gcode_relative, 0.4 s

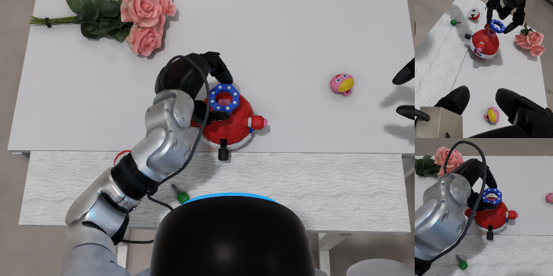R 299 -250 204, 13 82 -55, 89 15 43, 31, tips -10 57 127, -14 96 124, -48 36 55. L 337 10 140, -6 -70 -71, 100 -9 1, 48, tips 22 55 125, 21 112 131, 51 47 52. Camera -1 2 845, 35 5 -93, -1 -100 -6

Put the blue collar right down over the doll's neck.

T1 G91 G1 X0.0 Y0.0 Z0.0 A0.0 B0.0 C0.0 S37.2
T2 G91 G1 X-0.2 Y-0.3 Z-5.4 A0.0 B0.0 C0.0 S0.0
